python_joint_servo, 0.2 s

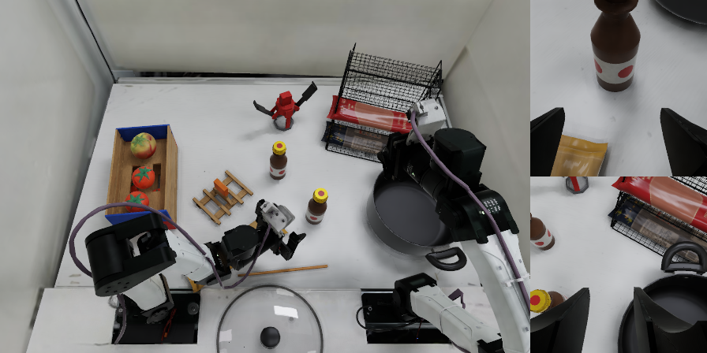R joints 16 49 65 -39 0 0, 269 -226 305, 87 25 -42, 27 -96 0, 36. L joints -66 89 18 60 -15 -3, 193 -27 84, 62 -76 -18, -77 -63 2, 80. Camera -155 46 951, 49 -1 -87, 0 -100 1
right.servo_j([0.286, 0.863, 1.131, -0.686, 0.002, 0.003])
right.gripper.move(0.036)
left.servo_j([-1.154, 1.562, 0.317, 1.053, -0.267, -0.057])
left.gripper.move(0.080)

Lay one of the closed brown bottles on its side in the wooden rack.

left.servo_j([-1.137, 1.630, 0.349, 1.164, -0.236, -0.024])
